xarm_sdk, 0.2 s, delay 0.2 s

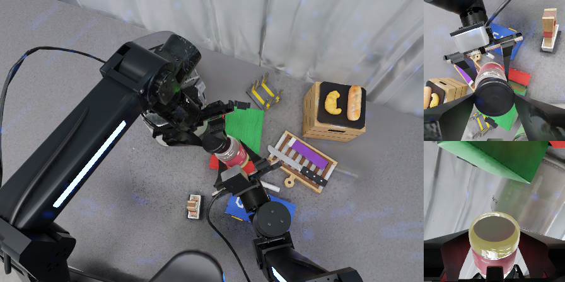R 399 -2 166, 78 62 -12, -61 69 -39, 57. L 390 45 245, -8 -54 -84, -35 80 -48, 54. Camera 245 5 797, 25 7 -97, 27 -96 0
right.set_servo_cartesian([398.5, -1.9, 166.2, -107.3, 65.9, -67.3])
right.set_gripper_position(580)
left.set_servo_cartesian([390.0, 45.0, 244.9, -150.1, -14.4, -164.6])
left.set_gripper_position(552)

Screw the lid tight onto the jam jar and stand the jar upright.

right.set_servo_cartesian([398.6, -1.8, 166.1, -107.5, 65.9, -67.3])
right.set_gripper_position(521)
left.set_servo_cartesian([392.1, 37.6, 237.8, -149.2, -15.2, -166.9])
left.set_gripper_position(130)
